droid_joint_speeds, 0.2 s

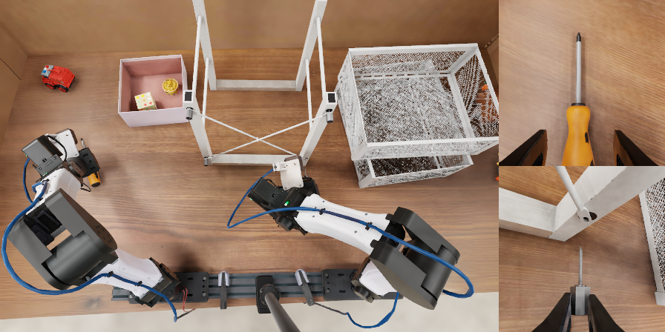R joints 53 94 46 -35 48 38, 264 -114 69, 64 -40 -66, -1 -86 51, 13. L joints 40 103 56 -8 9 13, 342 507 55, 53 24 -81, 42 -91 0, 44. Camera 19 47 893, 33 -1 -94, -2 -100 0

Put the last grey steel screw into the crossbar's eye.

[-0.01, 0.01, 0.02, 0.00, 0.00, 0.00, 1.00, 0.00, 0.00, 0.00, 0.00, 0.00, 0.00, 0.53]
